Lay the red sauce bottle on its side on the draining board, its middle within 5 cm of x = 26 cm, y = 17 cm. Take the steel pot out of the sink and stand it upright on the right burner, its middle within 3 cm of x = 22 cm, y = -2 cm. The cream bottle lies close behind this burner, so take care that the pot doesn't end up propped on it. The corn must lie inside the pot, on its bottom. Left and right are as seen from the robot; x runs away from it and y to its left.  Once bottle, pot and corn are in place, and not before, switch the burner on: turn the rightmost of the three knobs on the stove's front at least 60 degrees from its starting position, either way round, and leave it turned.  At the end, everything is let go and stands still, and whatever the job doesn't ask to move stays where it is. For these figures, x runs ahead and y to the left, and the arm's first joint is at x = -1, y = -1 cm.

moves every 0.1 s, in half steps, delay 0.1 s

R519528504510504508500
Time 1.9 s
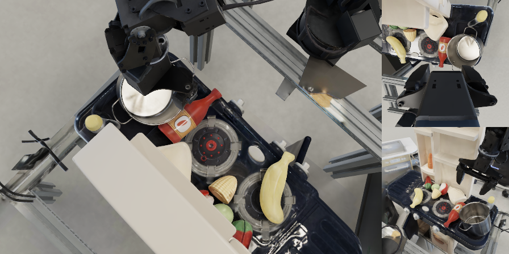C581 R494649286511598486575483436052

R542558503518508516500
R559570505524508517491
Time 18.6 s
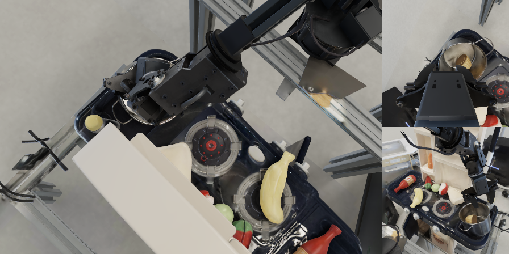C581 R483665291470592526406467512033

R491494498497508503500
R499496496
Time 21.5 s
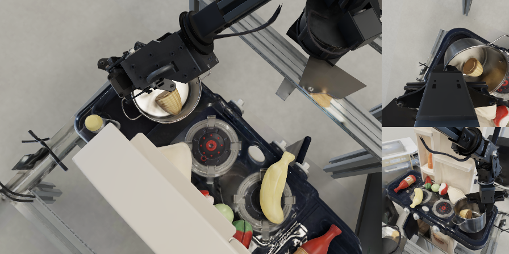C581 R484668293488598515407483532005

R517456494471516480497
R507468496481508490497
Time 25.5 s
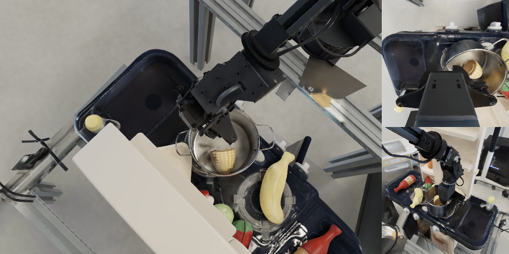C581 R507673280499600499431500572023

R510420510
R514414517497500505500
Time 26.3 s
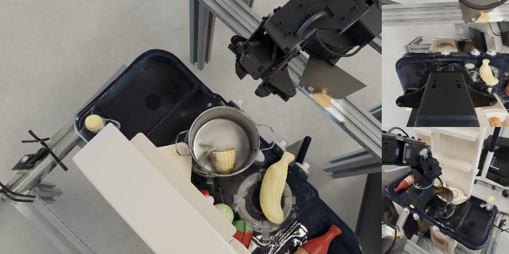C581 R523663291494600494431500572023

R508602506
R503606505
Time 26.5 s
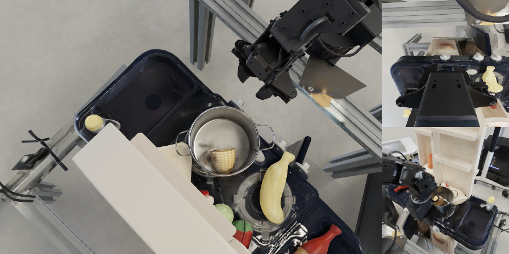C581 R524672291491599492431499572023

R503596503503500495500
R507588505505500493500
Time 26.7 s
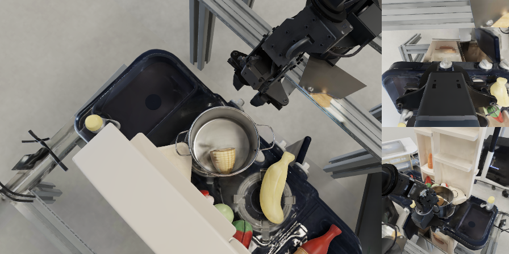C581 R523682291491599492431499573023

R500560502505498495500
R498538498505496495500
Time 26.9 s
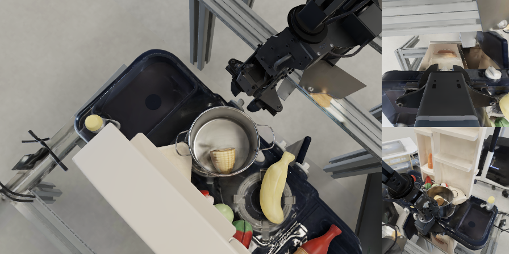C581 R523690291492599493432500574023

R489518488
R484510485
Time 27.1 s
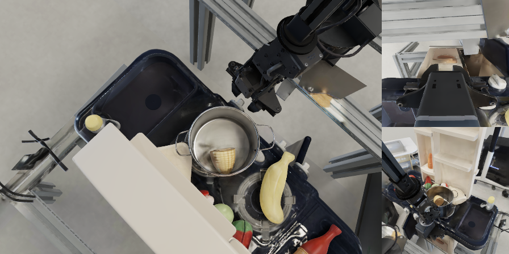C581 R524694292495600495432500573023

R484502485498498502478
R490500492498498502478
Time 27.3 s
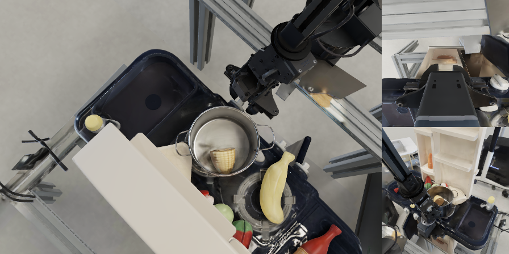C581 R523695291495600495432500573018

R492498492498496502489
R492498492498498502490
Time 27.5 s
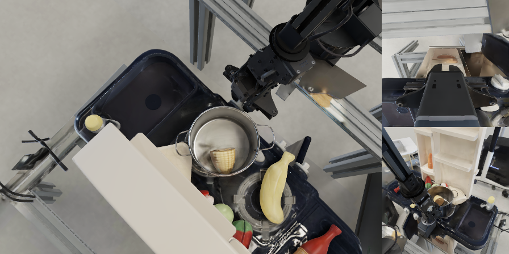C581 R523695291495600495432500573011

R492498492497498503490
R494498493498496502490
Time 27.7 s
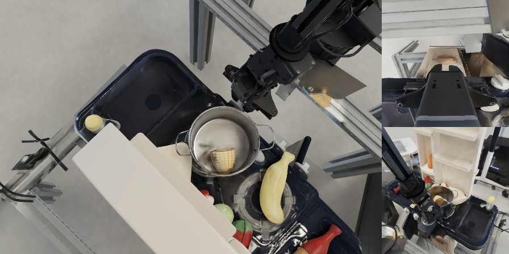C581 R523695291495600495432500573011

R494498493
R495498495
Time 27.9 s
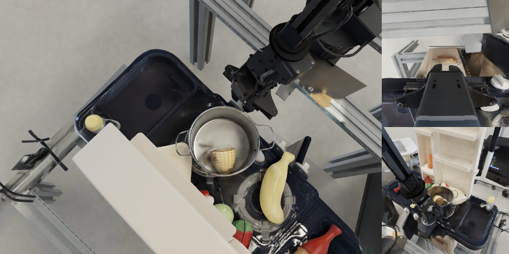C581 R523695291495600495432500573011

R495498495
R495498495
R497500497
R497500497
R497498497
R497498497
R497500497
R497500497
R499500496485498487490
R501498496471498474490
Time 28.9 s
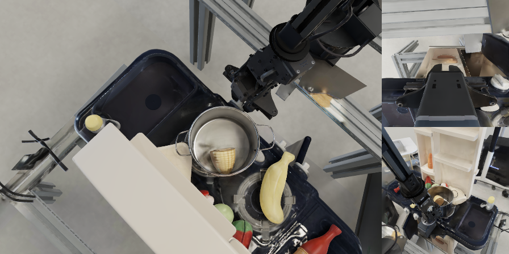C581 R523695291496600494432502573011

R501498496463500465490
R499498494458502460490
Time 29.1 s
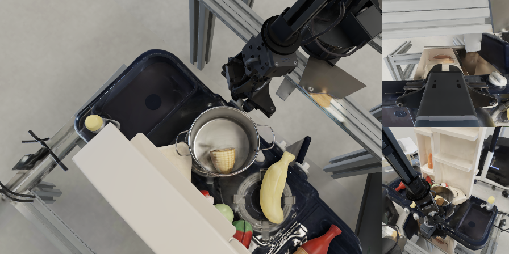C581 R523695290504599487432513572011

R499498496456506461490
R499498496463506463490
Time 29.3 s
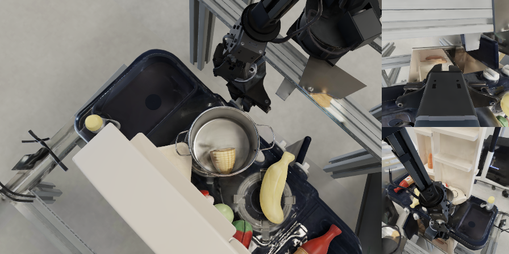C581 R523695290518595473434532568011

R499498496465506465490
R500498498465506465490
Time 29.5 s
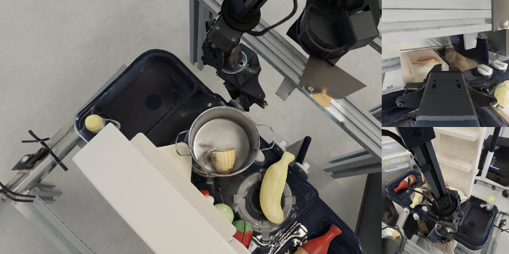C581 R523694290530587462438548562011

R500498498465506465490
R500498498465506465490
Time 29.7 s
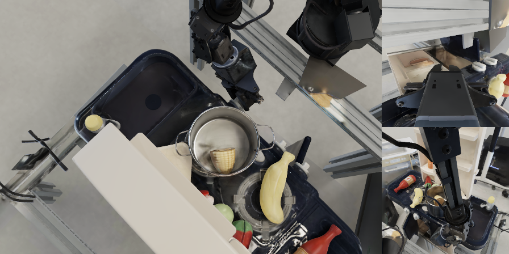C581 R523694290540578452445563555011

R500496498467506464490
R500498500467504464490
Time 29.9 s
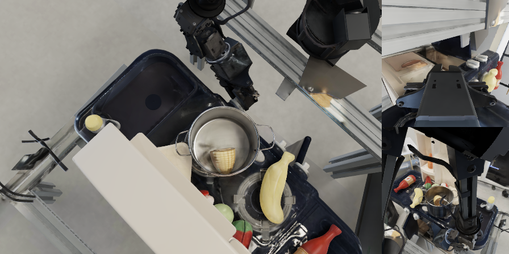C581 R524694290549566443454575547011

R500498500470504466491
R500498502470506468491
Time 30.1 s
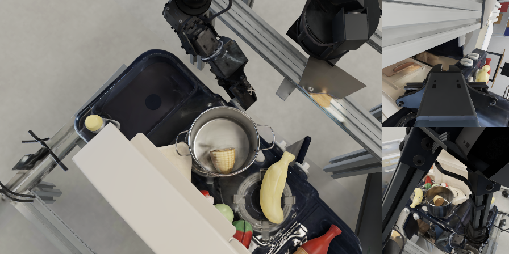C581 R524693290557552437463585537011

R502496502470504468490
R502496502472504467491
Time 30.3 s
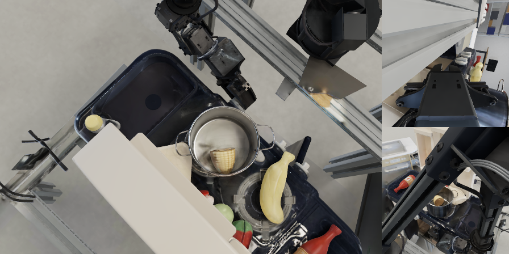C581 R524693290562539432473592528011

R500500502483504481491
R500500502494504493491
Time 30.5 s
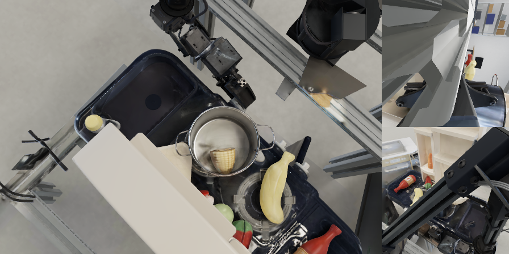C581 R524693290565527429481596519011

hold
hold
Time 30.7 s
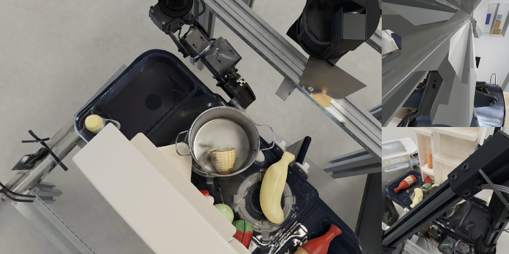C581 R524693290565525429482597518011

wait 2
R506498509502498498514
R513498513502492498506
R516500515503490497520
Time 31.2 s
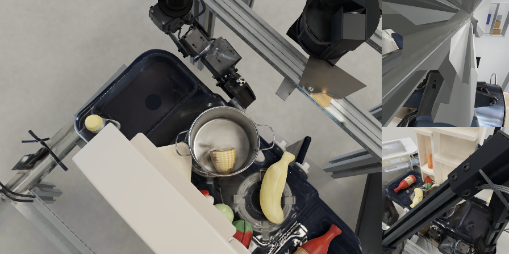C581 R524693290566525429482597517015

R518498516503490495514
R518496516503490495524
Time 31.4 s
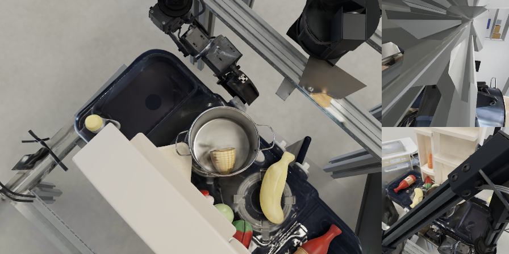C581 R525693291569526432481597518027

R516496517505488497517
R506490515516492509512
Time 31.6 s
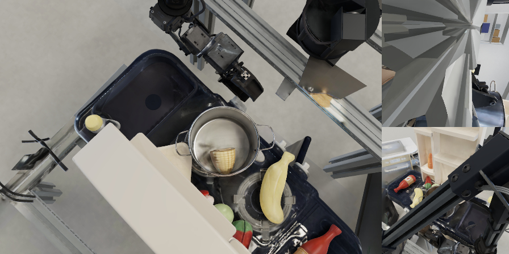C581 R526693293572526435481597518042

R495484513527494519500
R491478512528494524500
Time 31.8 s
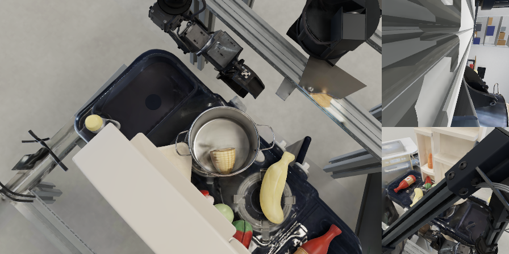C581 R525693294571534439476594525048

R495478513528494524500
R488470511528496524500
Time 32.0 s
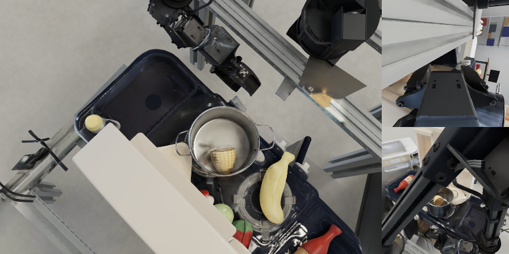C581 R523692296568547444467588534049

R482462510528498524500
R471452509527498527500
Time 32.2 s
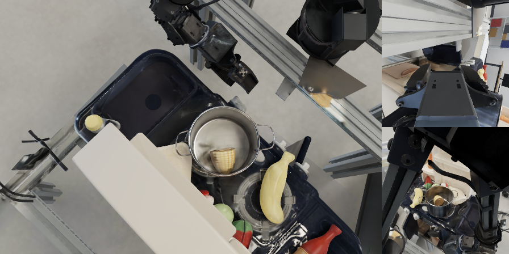C581 R521689297564558450460581542049

R464446506525500527500
R458442505525502529500
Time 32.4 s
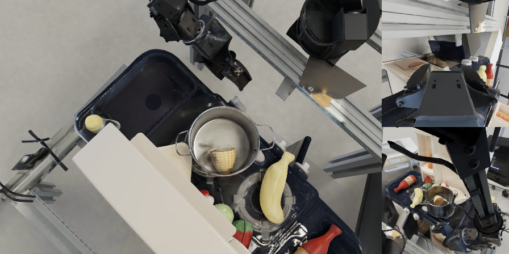C581 R517685297558568456453572550049

R456440506525500529500
R462446505520500526500
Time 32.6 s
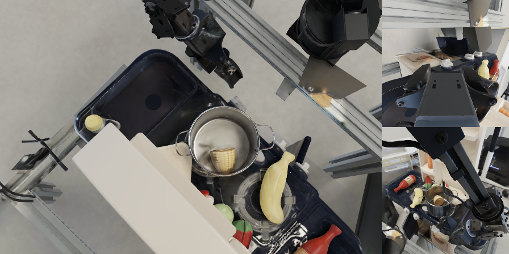C581 R513679298550578462447562557049

R468454503517500521500
R486474503510500510500
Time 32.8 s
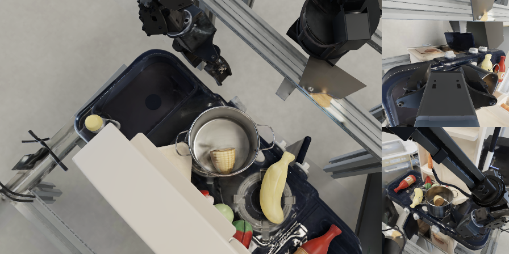C581 R508674298542585467442553562049

R502488502
R509496502
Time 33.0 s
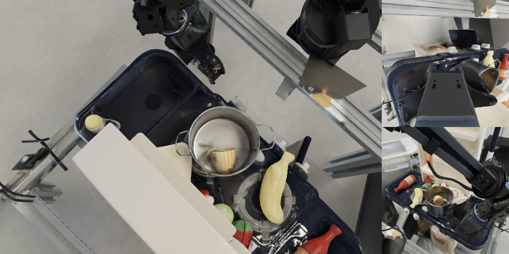C581 R506672298539587469440549563049

R509498502
R509498502
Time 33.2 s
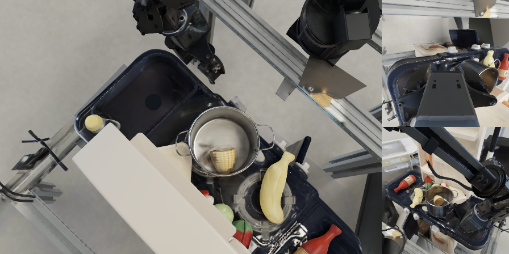C581 R506672298539587469440549563049

R509498502
R508498500
R506500501
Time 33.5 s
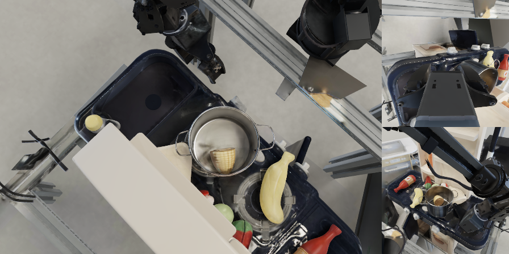C581 R507672298539587470440549563049

R504500501
hold
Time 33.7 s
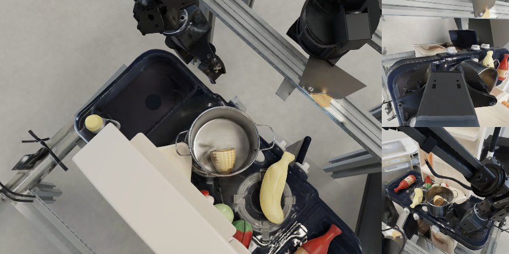C581 R507672298539587470440549563049

hold
hold
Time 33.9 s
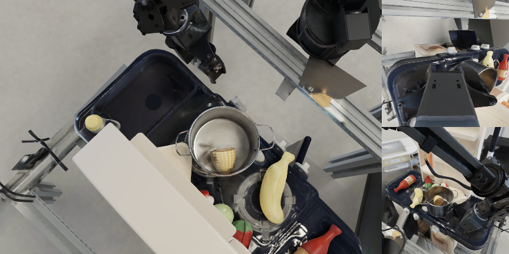C581 R507672298539587470439549563049

hold
hold
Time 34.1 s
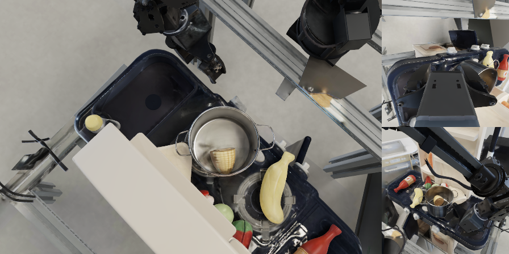C581 R507672298539587470440549563049

hold
hold
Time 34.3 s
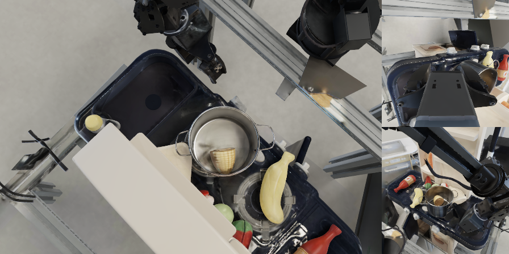C581 R507672298539587470440549563049

hold
hold
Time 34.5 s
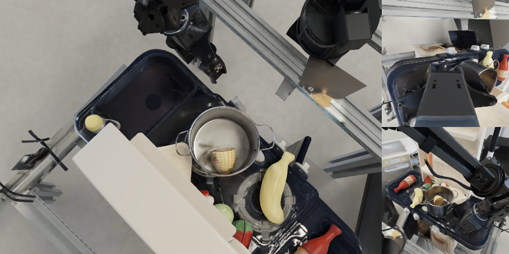C581 R507672298539587470440549563049

hold
hold
